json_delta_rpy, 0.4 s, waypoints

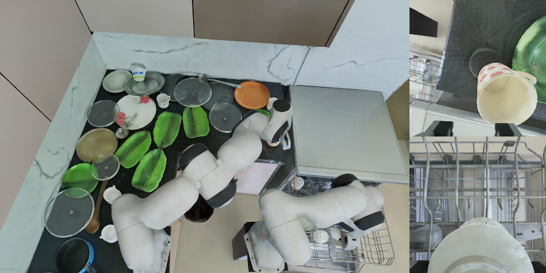R 44 -770 -289, 0 0 -100, -99 14 0, 75. L 458 -379 161, 5 -25 -97, 99 12 2, 33. Camera -132 10 1250, 48 -1 -88, -3 -100 -1

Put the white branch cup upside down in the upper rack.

{"right": {"position": {"x": -0.9, "y": -0.7, "z": -3.4}, "rotation": {"roll": 0.1, "pitch": 0.0, "yaw": 0.1}, "grip": 1.00}, "left": {"position": {"x": 12.1, "y": -13.5, "z": -72.8}, "rotation": {"roll": -0.4, "pitch": -0.7, "yaw": 0.1}, "grip": 0.43}}
